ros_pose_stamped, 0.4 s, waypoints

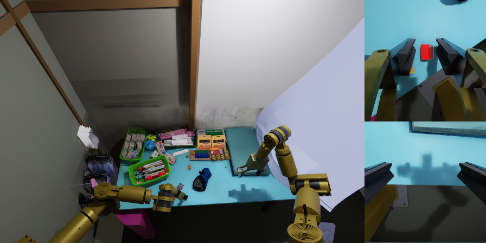R 436 -451 151, 3 1 -100, 2 -100 -1, 91. L 389 -57 39, 26 -18 -95, -57 -82 -1, 32. Camera -41 -56 1217, 65 -2 -76, -5 -100 -1
right_pose: {position: {x: 0.4355, y: -0.4515, z: 0.1508}, orientation: {x: -1.000, y: -0.009, z: -0.013, w: 0.007}}
right_gripper: {position: 0.0910}
left_pose: {position: {x: 0.3893, y: -0.0570, z: 0.0393}, orientation: {x: 0.941, y: -0.297, z: 0.152, w: 0.045}}
left_gripper: {position: 0.0316}

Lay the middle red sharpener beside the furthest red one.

left_pose: {position: {x: 0.3896, y: -0.0569, z: 0.0576}, orientation: {x: 0.942, y: -0.293, z: 0.155, w: 0.045}}
